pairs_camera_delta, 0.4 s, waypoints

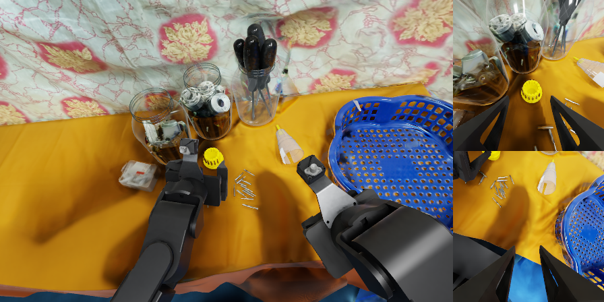R 154 109 382, 0 12 99, 84 -54 6, 40. L -44 28 521, 20 -48 85, 98 11 -17, 71. Camera 488, -10 -55 -83

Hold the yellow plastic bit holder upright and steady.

R: position x=-1 y=-1 z=+1 rotation rx=-11.6 ry=-1.6 rz=-13.7 grip=-10 | L: position x=+10 y=-15 z=+39 rotation rx=-1.0 ry=+1.0 rz=-0.4 grip=-6
